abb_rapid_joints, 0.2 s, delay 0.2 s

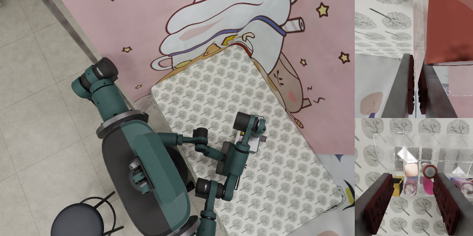R joints 160 -135 73 44 -16 -115 -95, 464 -76 145, 15 -14 -98, -70 -71 -1, 34. L joints 64 120 115 67 -1 -44 20, 384 -172 80, 58 -61 -54, 73 69 -1, 2. Camera 102 -17 1160, 10 19 -98, 88 -48 0
T_ROB_R: MoveAbsJ [159.7,-135.0,73.5,44.3,-15.6,-115.5,-95.0], vmax, fine, tool0;
T_ROB_R: g_MoveTo 33.5;
T_ROB_L: MoveAbsJ [63.5,119.8,115.3,66.7,-1.1,-43.8,19.6], vmax, fine, tool0;
T_ROB_L: g_MoveTo 2.2;

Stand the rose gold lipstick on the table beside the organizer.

T_ROB_R: MoveAbsJ [158.2,-133.6,70.2,44.2,-12.8,-114.3,-93.7], vmax, fine, tool0;
T_ROB_R: g_MoveTo 33.3;
T_ROB_L: MoveAbsJ [63.7,119.4,115.3,65.5,-1.4,-42.4,19.8], vmax, fine, tool0;
T_ROB_L: g_MoveTo 0.0;
